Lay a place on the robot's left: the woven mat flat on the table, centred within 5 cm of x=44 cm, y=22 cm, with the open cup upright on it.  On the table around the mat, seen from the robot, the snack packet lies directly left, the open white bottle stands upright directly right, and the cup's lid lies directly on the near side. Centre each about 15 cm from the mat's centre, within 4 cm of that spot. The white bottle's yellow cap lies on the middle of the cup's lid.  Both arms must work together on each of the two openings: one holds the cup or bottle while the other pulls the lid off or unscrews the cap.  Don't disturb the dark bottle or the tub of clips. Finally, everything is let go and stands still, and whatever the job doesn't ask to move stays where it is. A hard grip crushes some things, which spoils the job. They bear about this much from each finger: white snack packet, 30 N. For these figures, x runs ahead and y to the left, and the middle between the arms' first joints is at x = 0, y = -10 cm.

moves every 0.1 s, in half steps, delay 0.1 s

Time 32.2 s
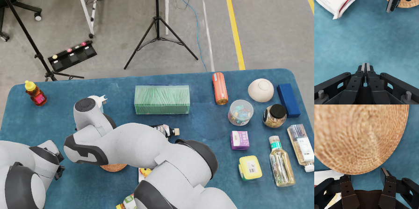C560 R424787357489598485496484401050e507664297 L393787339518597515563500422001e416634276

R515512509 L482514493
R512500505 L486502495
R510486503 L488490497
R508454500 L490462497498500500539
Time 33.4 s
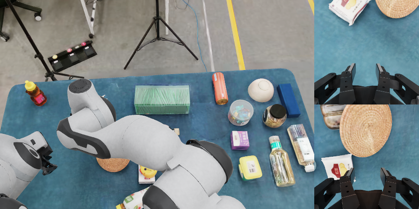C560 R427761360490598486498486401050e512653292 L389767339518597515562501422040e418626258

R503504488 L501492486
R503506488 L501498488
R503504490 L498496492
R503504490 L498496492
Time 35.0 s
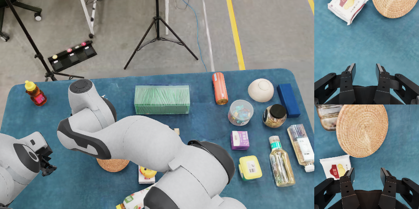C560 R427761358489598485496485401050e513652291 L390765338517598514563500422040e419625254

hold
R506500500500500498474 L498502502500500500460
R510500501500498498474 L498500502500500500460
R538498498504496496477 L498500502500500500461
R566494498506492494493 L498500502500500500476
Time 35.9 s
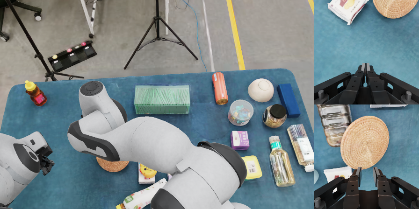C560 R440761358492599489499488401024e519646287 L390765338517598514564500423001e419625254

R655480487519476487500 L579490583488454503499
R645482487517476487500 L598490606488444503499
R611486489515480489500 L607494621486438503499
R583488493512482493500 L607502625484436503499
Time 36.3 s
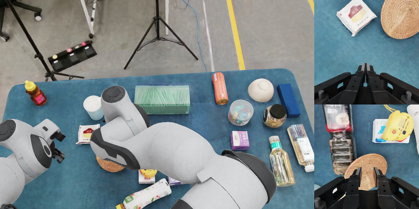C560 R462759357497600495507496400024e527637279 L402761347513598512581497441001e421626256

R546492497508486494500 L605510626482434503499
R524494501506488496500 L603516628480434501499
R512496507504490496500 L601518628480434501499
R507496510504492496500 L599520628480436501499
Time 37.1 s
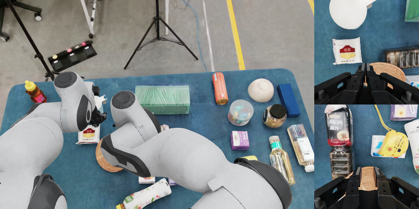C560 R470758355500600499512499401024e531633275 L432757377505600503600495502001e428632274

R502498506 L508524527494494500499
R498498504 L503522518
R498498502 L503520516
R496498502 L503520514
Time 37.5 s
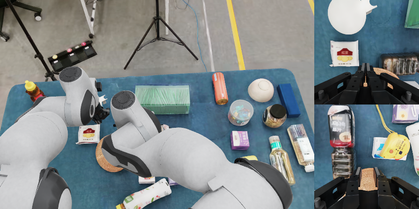C560 R470758356501600500513500401024e531633275 L433757379505600501600495506001e428633278

R496498502 L505520514
R496498502 L505518514
L505516512
L506510508
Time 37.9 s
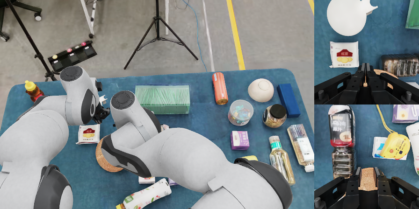C560 R470757356500600500513500401024e531633275 L433759380505600500600495506001e429634279

L504502502
L504496498
L504492496
L504492496
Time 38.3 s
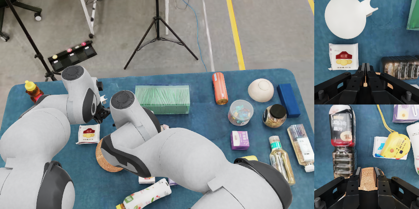C560 R470757356500600501513500401024e531633275 L433761382504600500600496506001e429636281

L502494494
L502494494
L500494494
L500494494
L500494494
L500494494
L500498494
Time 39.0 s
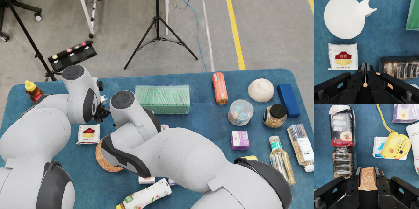C560 R470757356500600500513500401024e531633275 L434760382505600500600495506001e429636281

L500504494
L500524494
L500542494
L500568496
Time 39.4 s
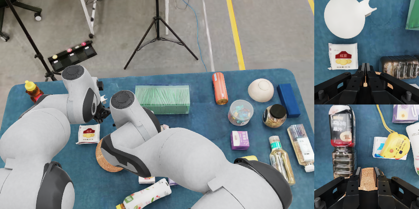C560 R470757356501600500513500401024e531633275 L433760381505600499600495506001e429636281

L500590502
L502606508
L501612512502498498499
L503608514
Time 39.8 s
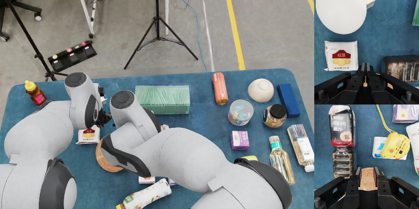C560 R470757356501600500513500401024e531633275 L433769379504600499600496507001e429638284

L503598516
L501586518
L501574518
L501558520
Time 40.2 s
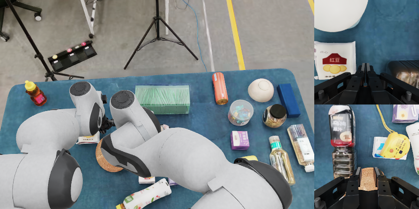C560 R470757356501600500513500401024e531633275 L433781378504600498600496508001e430642291

L501546522
L501534524
L501526524504502496499
L495524522504502496499
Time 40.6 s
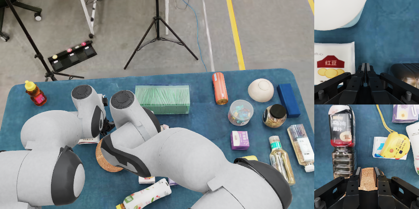C560 R470757356501600500513500401024e531633275 L433785378504600498600496508001e430644293

L489522521
L477524521504496496499
L467524522504492496499
L453524523504486498499
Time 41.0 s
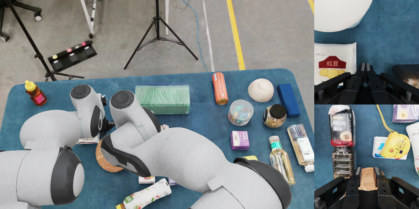C560 R470757356501600500513500401024e530633275 L432785379504600498599496510001e429644293

L440524524504480498499
L432524524504476498499
L429524522504472498499
L429526520504470500499
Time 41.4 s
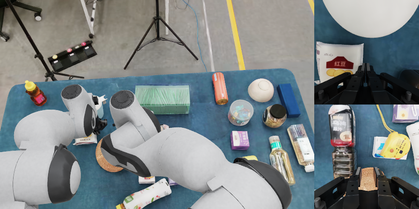C560 R470757356501600500513500401024e530633275 L425785379505600499598495519001e427644293

L429526518504470500499
L431526514502470500499
L431526512502470500499
L429528508502470500499
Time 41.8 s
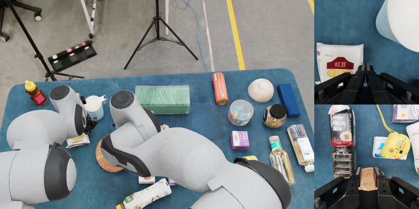C560 R470757356501600500513500401024e530633275 L415785379505600500594495533001e425644293

L430528506502470500499
L430528502502470500499
L432528500502470500499
L448526501504476500499
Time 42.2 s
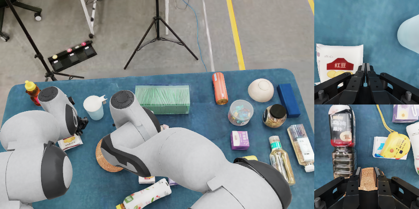C560 R470757356501600500513500401024e530633275 L406785378505600501588495547001e423645293

L460526502504484502499
L476526505504490502499
L486526505502494502499
L490526505
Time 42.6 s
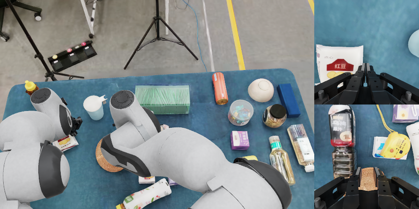C560 R470757356501600500513500401024e530633275 L401785377505600502584495554001e421645293

L490526505
L490526505
L490526505
L490524505
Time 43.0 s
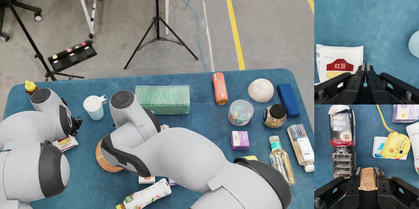C560 R470757356501600500513500401024e530633275 L401785378505600502584495554001e421645293

L492522504
L494516504
L496508504
L500500506
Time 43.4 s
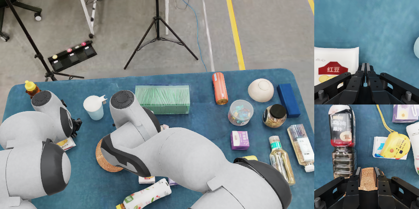C560 R470757356501600500513500401024e530633275 L399788377504600502583495556001e421646295

L502494506
L504490506
L504490504
L504492502
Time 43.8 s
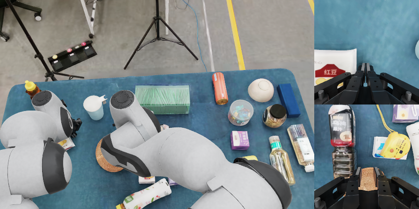C560 R470757356501600500513500401024e530633275 L399789378504600502583495555001e421647296

L502494498
L502494496
L502496496
L502496496
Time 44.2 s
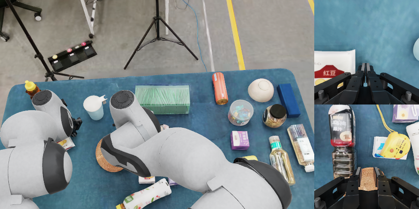C560 R470757356501600500513500401024e530633275 L399789379504600503584495555001e421647296

L502496496
L496496494
L492496492500496498499
L477496487500488498499
L463496480500482500499
L450496471500476500499
L444496465498472500499
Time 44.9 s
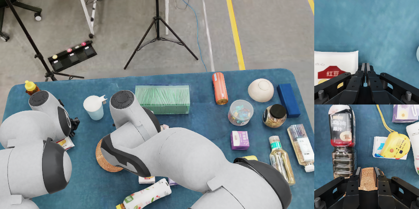C560 R470757356501600500513500401024e530633275 L396788378504600503581495559001e421647296

L442498458498468500499
L445498455500466498499
L449496451500464498499
L449494449500464500499
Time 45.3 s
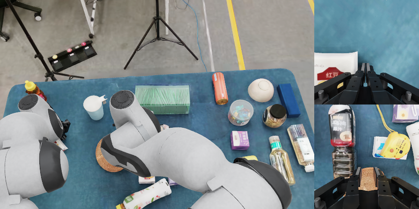C560 R470757356501600500513500401024e530633275 L387789374504600503572495569001e419647295

L453492449502466500499
L457492449502466500499
L470492458502474500499
L480492467502480500499
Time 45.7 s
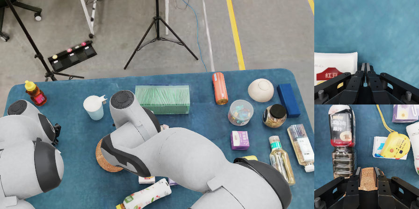C560 R470757356501600500513500401024e530633275 L379789368504600503562495579001e417646294

L491492477502486500499
L499492484502490500499
L503494488502492500499
L503494488502492500499
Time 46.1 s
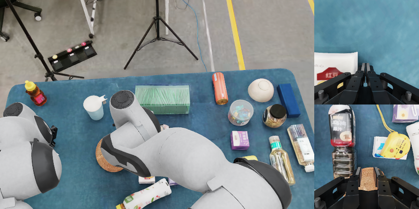C560 R470757356501600500513500401024e530633275 L377789366504600503558496581001e417645293

L503494488502492500499
L503492488502492502499
L503492490
L502494492
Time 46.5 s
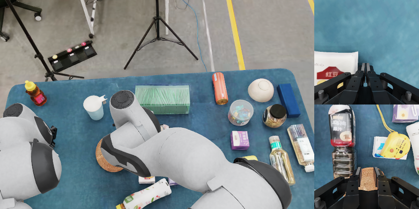C560 R470757356501600500513500401024e530633275 L377789366503600503556495583001e417645293

L502496496
hold
hold
L496502502
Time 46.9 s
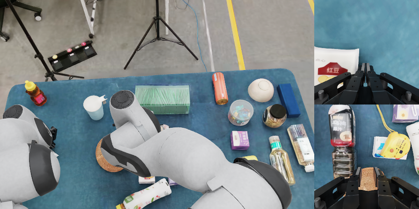C560 R470757356501600500513500401024e530633275 L378788365503600504555495584001e417644292

L496502502
L496502502
hold
hold
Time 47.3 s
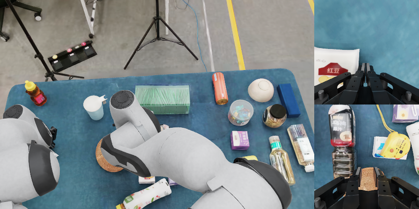C560 R470757356501600500513500401024e530633275 L378788365503600504555495583001e416644292

hold
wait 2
R500502500 L500496504
R500506500 L500490504
R500520502 L502466506
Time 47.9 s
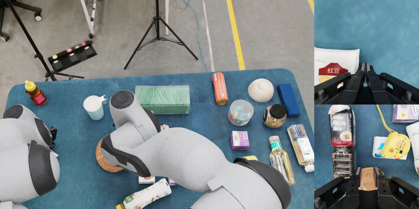C560 R470757356501600500513500401024e530634275 L378788365503600504555495583001e416644291

R500534504 L504442508
R500554506 L508420508500504498499
R500572508 L510406505500506498499
R502582508 L510416501504522498499
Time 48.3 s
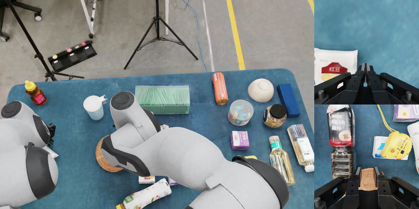C560 R470760356501600500513500401024e529635277 L377782367502600505556495583001e417641288

R504584508 L510432497508536498499
R504578508 L511452491512558499499
R506570508 L507466482514572499499
R506560508 L505472482518580499499
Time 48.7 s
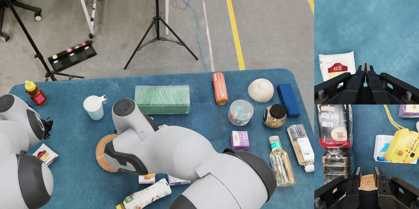C560 R469772356500600499513499401024e527638282 L377771369502600509571492570001e417637282

R506552508 L503470486522582497499
R506540508 L505468490524582497499
R504530508 L506466492524582497499
R504520508 L508466494524582497540
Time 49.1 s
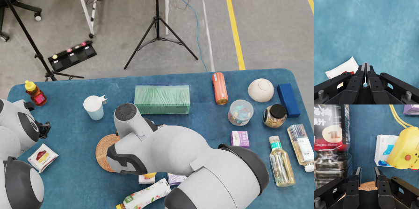C560 R470779356500600499513499401024e525641286 L376767368507598516594488533001e414634277

R503512510 L510466495524584497540
R501508510 L512466493524584497540
R499508510 L514466493524584495540
R490508507 L514464495524584495540
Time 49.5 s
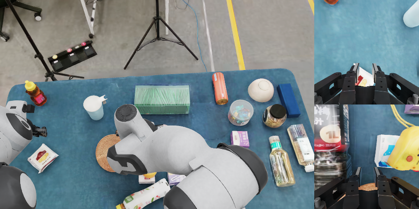C560 R470780356500600499513499401024e524642286 L374763368513597522599489489032e412633274

R480510507 L514464499524584495540
R468510504 L512462505524584493534
R458512503 L512462509524584493522
R454514503 L511462511524582493510
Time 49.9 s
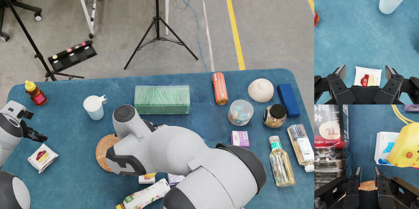C560 R468779356500600499513499401024e524642286 L374759366523595523585492447079e410632271

R454516503 L511464513524578493500
R456516505 L513470513520562493500
R458516505 L515478513518548493500
R458514503 L515486513512530493500
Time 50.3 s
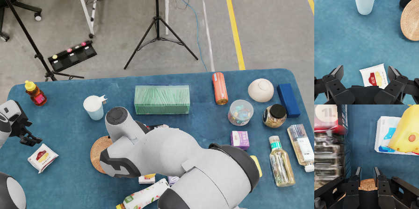C560 R461780355500600500513500401024e521644286 L373755366531593521560498420085e409632270

R458514503 L515494513508518492500
R458512501 L515496511506510492500
R458512501 L513498511506508492500
R464512504 L513498511506506492500
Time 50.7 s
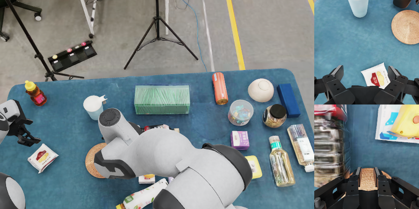C560 R455781354499600501513501401024e519645287 L374754366532592520554500416085e409632270

R470512504 L511498511506506492500
R480512505 L509498511504504492500
R490510505 L506500508504502494500
R494510506 L502502508
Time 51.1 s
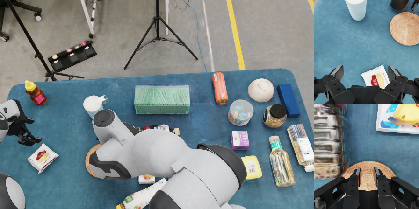C560 R451781354499600500513501401024e517647287 L375753366535591521551500414085e409632270

R498508506 L500506506
R498508506 L498506504
R498508506 L498506502
R496508506 L498504502
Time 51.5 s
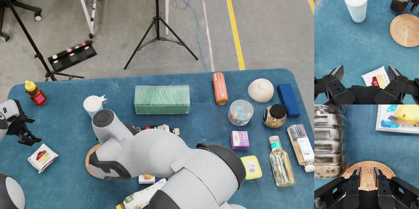C560 R451782354500600500513500401024e516647288 L375753367536591522551501414085e408632270

R498506506
R498504504
hold
hold
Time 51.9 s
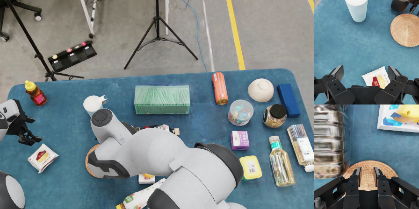C560 R450783354500600500513500401024e516648289 L375753367536591522551500414085e408632271

R504498500
R502496500
R502496498
hold
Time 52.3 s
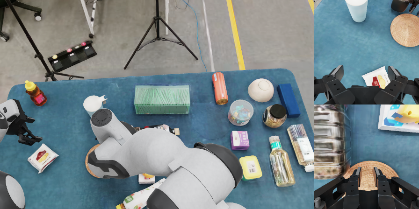C560 R450783355501600500513500401024e515648289 L375753367536591522551500414085e408632271

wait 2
R502496498
R504498498500500500476
R506498496500502500476
R519500489502510500478
R529502482506516500494
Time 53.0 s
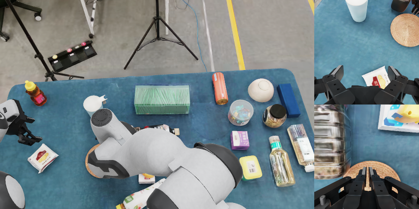C560 R451783355501600500512500401004e515648288 L375753367536591522551500414085e408632271

R540504472508522500500
R548502463512526503500
R546500463510522503500
R540496464510518503499
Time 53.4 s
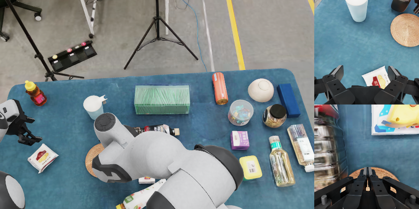C560 R455785353502600503501503400001e515647287 L375753367536591522551500414085e408632271

R528498474506510502499
R517504483506506504499
R511512489
R508520492
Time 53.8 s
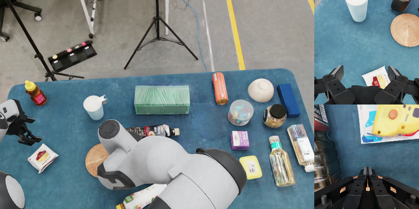C560 R458785350502600505495505400001e516645284 L375753367536591522551500414085e408632271

R508522494
R504524496
R502524498
R500526498
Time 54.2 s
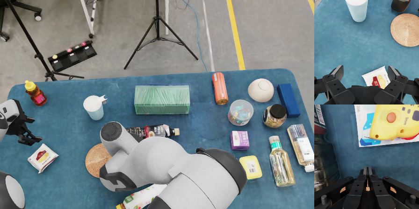C560 R459787349502600506494506400001e516645284 L375753367536591522551500414085e408632271

R500526498
R498524498
R498524500
R498522500
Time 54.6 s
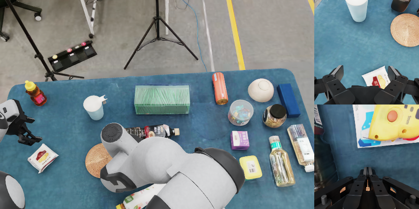C560 R459789349502600506494506400001e515646285 L375753367536591522551500414085e408632271

R498520500
R498518502
R498516502
R498514502
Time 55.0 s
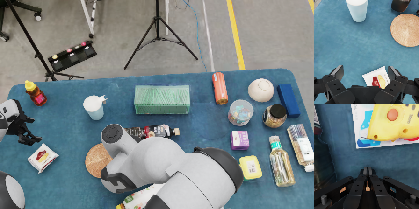C560 R459790349502600506494506400001e514647285 L375753367536591522551500414085e408632271

R498514502
R498514502
R498514502
R498514502
R498514502
R498514502
R498514502
R498514502
R498514502
R498514502
R498514502
R498510502
R498506502
R498502502
R498498502
R496498502
R492498504
R478498503
R464498504
R448498505
R438500506
R435504508
R437506510
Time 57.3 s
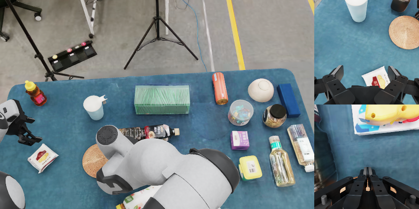C560 R453789349500600508494508400001e513647285 L375753367536591522551500414085e408632270

R439506510
R439504510
R437504510
R437502508
